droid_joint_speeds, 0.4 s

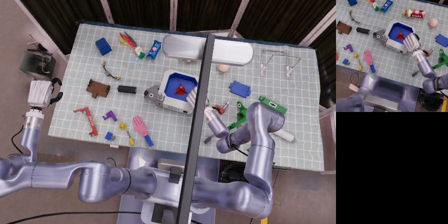R joints 79 -87 -12 -107 -36 76 -73, 418 -81 117, 22 -11 -97, 53 85 2, 15, tips -26 96 107, -46 109 133, -41 79 80, -55 82 68, -71 77 58. L joints 6 -48 -14 -89 92 81 -14, 319 500 284, 50 -41 -76, 85 7 52, 27, tips 9 101 120, 30 120 148, 33 77 94, 46 80 80, 63 78 73. Camera 20 15 1177, 28 4 -96, 14 -99 0

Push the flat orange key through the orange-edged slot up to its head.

[0.15, -0.02, 0.07, -0.27, 0.06, 0.10, -0.19, 1.00, 0.000, 0.000, 0.000, 0.000, 0.000, 0.000, 0.000, 0.000, 0.000, 0.000, 0.000, 0.000, 0.000, 0.000, 0.000, 0.00, 0.00, 0.00, 0.00, 0.00, 0.00, 0.00, 0.69, 0.000, 0.000, 0.000, 0.000, 0.000, 0.000, 0.000, 0.000, 0.000, 0.000, 0.000, 0.000, 0.000, 0.000, 0.000]
